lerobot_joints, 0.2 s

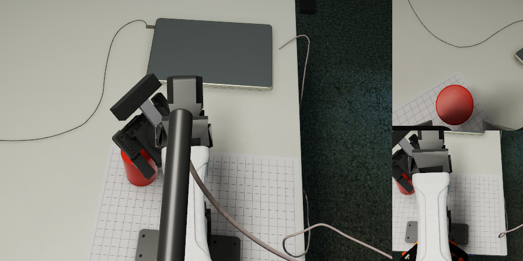R joints 6 38 37 -56 -33 -41, 149 84 120, 40 59 -70, 84 -55 2, 74. Camera -320 -43 926, 55 5 -84, 9 -100 0
{"j1.pos": 6.4, "j2.pos": 37.7, "j3.pos": 36.7, "j4.pos": -55.7, "j5.pos": -32.5, "j6.pos": -40.9, "grip.pos": 99}

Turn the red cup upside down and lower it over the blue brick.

{"j1.pos": 7.0, "j2.pos": 38.0, "j3.pos": 37.6, "j4.pos": -58.9, "j5.pos": -31.1, "j6.pos": -40.9, "grip.pos": 100}
